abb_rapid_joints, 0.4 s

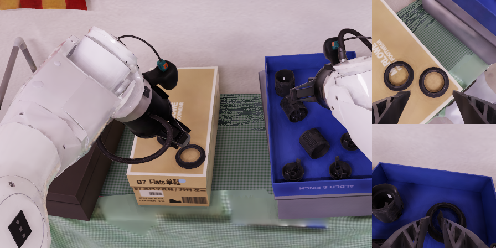R joints -3 -74 5 -49 102 42 -24, 720 -55 141, 70 19 -69, 25 -97 -2, 17. L joints -45 -71 74 -67 -115 39 -42, 572 196 185, 27 -27 -93, -64 -77 4, 57. Camera -2 3 957, 61 18 -78, 11 -98 -14
T_ROB_R: MoveAbsJ [-2.7,-74.0,4.6,-49.2,101.9,41.7,-23.9], vmax, fine, tool0;
T_ROB_R: g_MoveTo 16.9;
T_ROB_L: MoveAbsJ [-45.1,-71.1,74.2,-67.3,-115.4,38.6,-41.8], vmax, fine, tool0;
T_ROB_L: g_MoveTo 56.9;

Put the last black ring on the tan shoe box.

T_ROB_R: MoveAbsJ [-3.1,-78.0,2.9,-41.6,99.4,40.8,-18.9], vmax, fine, tool0;
T_ROB_R: g_MoveTo 13.5;
T_ROB_L: g_MoveTo 58.0;
